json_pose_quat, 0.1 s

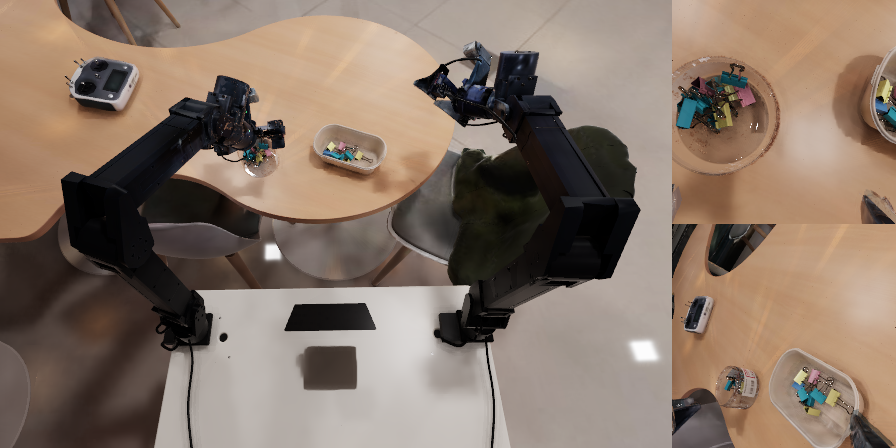R 426 -209 258, 64 64 -43, 14 -65 -75, 86. L 395 169 148, 49 -17 -86, -2 -98 18, 87. Camera -179 -20 849, 46 2 -89, -1 -100 -2
{"right": {"position": [0.426, -0.209, 0.258], "rotation": [0.410, -0.843, 0.083, -0.338], "gripper": 0.086}, "left": {"position": [0.395, 0.169, 0.148], "rotation": [0.091, 0.964, 0.013, 0.251], "gripper": 0.087}}

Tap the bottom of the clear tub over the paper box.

{"done": true}
